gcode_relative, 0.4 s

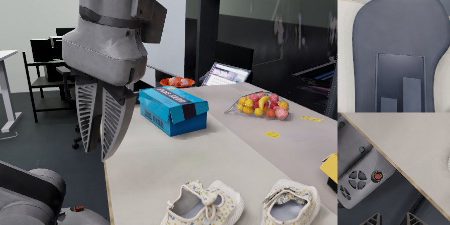R 326 -339 176, -17 12 -98, 76 -61 -21, 23. L 353 385 21, -14 -5 -99, -29 96 0, 110. Camera 372 -697 358, 14 93 -35, 99 -15 0

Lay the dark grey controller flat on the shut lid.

T1 G91 G1 X0.0 Y0.0 Z0.0 A0.0 B0.0 C0.0 S24.0
T2 G91 G1 X0.0 Y0.0 Z0.0 A0.0 B0.0 C0.0 S89.2
